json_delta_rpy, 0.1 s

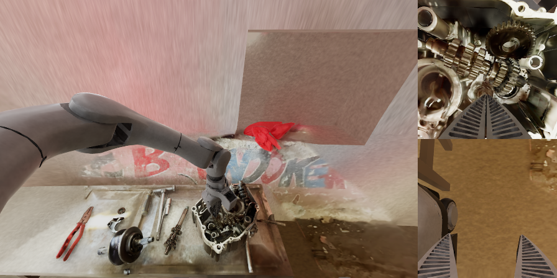R 150 -410 -120, 14 0 -99, -1 -100 0, 119. L 439 -4 66, -1 0 -100, -64 76 0, 0. Base. Camera 42 23 721, 84 0 -54, 0 -100 0

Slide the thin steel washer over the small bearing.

{"left": {"position": {"x": 0.3, "y": 0.3, "z": -2.2}}}
